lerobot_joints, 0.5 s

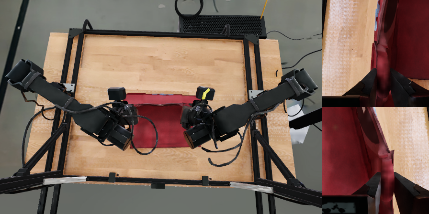R joints 29 102 90 -74 39 31, -66 -114 202, 53 35 -77, 85 -16 51, 12. L joints -30 102 87 -73 -40 -31, -73 121 191, 54 -34 -77, -84 -12 -54, 12. Camera -253 -2 913, 25 0 -97, 4 -100 1
{"right_j1.pos": 28.9, "right_j2.pos": 102.0, "right_j3.pos": 90.1, "right_j4.pos": -74.1, "right_j5.pos": 39.3, "right_j6.pos": 30.5, "right_grip.pos": 15, "left_j1.pos": -30.2, "left_j2.pos": 102.5, "left_j3.pos": 87.5, "left_j4.pos": -73.3, "left_j5.pos": -39.9, "left_j6.pos": -30.7, "left_grip.pos": 15}

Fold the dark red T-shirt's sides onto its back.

{"right_j1.pos": 25.8, "right_j2.pos": 107.0, "right_j3.pos": 102.4, "right_j4.pos": -87.1, "right_j5.pos": 37.4, "right_j6.pos": 14.4, "right_grip.pos": 0, "left_j1.pos": -27.0, "left_j2.pos": 107.5, "left_j3.pos": 100.4, "left_j4.pos": -86.5, "left_j5.pos": -37.7, "left_j6.pos": -14.8, "left_grip.pos": 0}
